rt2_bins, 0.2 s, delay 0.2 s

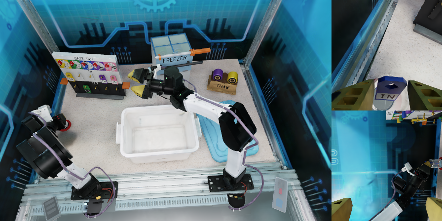R 365 112 301, 26 97 -2, 0 -2 -100, 73. L 339 516 82, 83 13 -54, 28 -94 20, 34. Camera -183 2 945, 53 -3 -85, -5 -100 0

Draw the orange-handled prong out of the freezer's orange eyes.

0 127 119 127 118 101 126 53 128 128 128 128 128 128 137
